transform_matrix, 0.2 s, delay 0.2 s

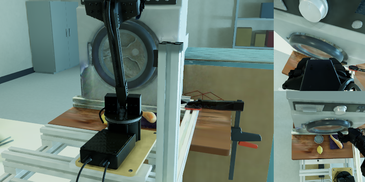R 243 77 366, 59 24 -77, 36 -93 -1, 43. Camera -623 -256 392, 90 32 -29, 33 -94 0
matrix: 0.720 0.364 0.590 0.243 0.274 -0.931 0.241 0.077 0.637 -0.012 -0.770 0.366; gripper: 0.043

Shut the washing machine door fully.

matrix: 0.725 0.348 0.595 0.232 0.261 -0.937 0.230 0.071 0.637 -0.012 -0.770 0.380; gripper: 0.051
